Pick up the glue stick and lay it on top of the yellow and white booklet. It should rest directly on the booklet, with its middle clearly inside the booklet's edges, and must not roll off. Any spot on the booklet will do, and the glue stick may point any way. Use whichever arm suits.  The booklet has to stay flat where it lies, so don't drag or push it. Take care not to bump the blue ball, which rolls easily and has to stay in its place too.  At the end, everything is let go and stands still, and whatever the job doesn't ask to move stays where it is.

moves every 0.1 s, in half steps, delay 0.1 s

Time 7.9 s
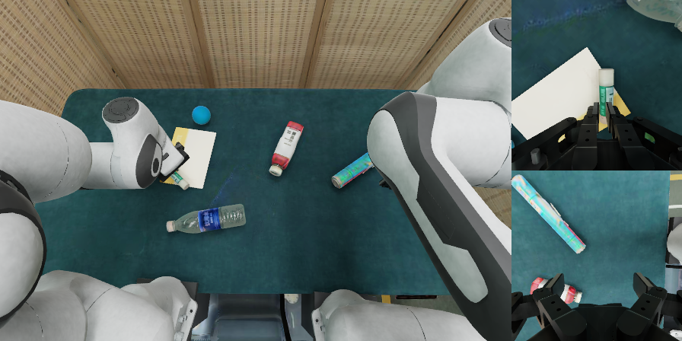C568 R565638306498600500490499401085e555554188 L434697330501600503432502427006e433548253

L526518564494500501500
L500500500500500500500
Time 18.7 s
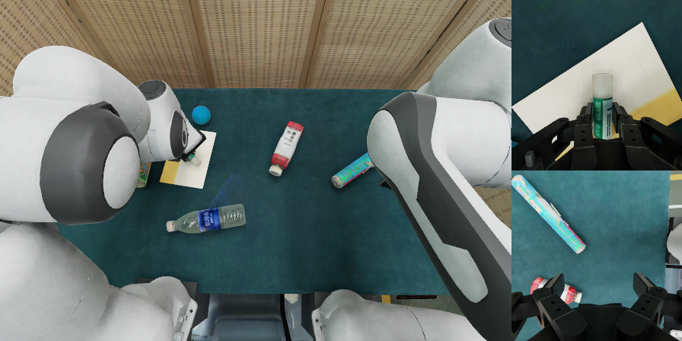C568 R565638306498600500490499401085e555554188 L440710346501600498435499424024e443558276

L496504509506504501490
L495502507506504501490
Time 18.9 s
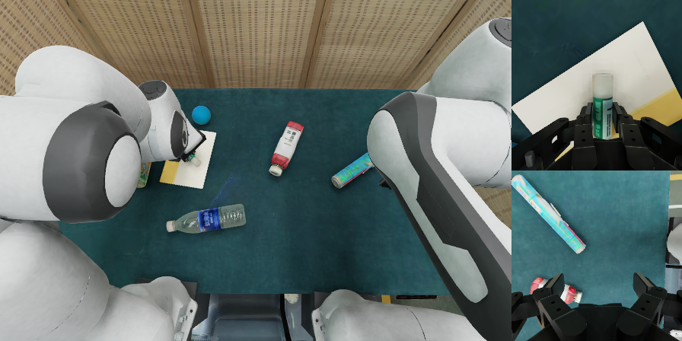C568 R565638306498600500490499401085e555554188 L440710346501600498435499424024e443558276

L495502507506504501490
L495502507506504501490
L495502507506504501490
L495502507506504501490
L495502507507504503490
L495502507507504503490
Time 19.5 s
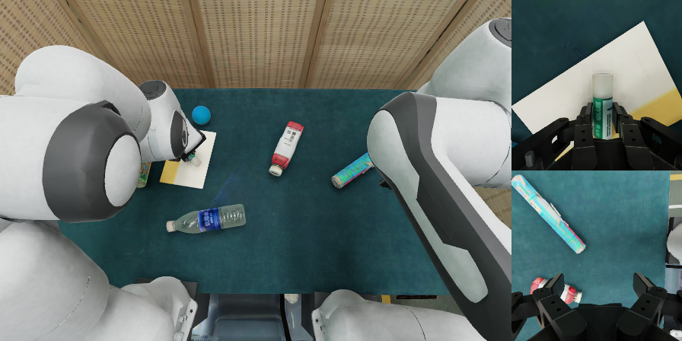C568 R565638306498600500490499401085e555554188 L440710346501600498435499424024e443559276

L497502503
hold
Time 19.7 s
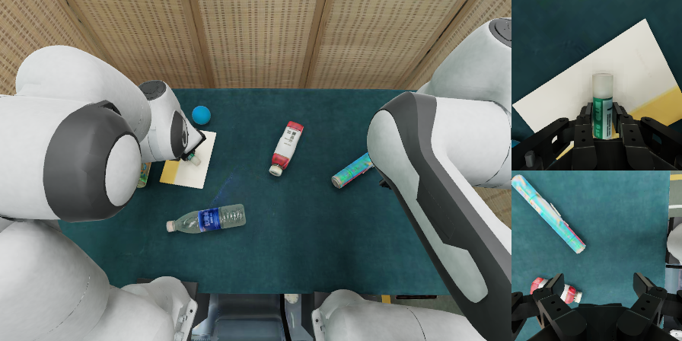C568 R565638306498600500490499401085e555554188 L440710347501600499435500424024e443559277

hold
L498500500502504502540
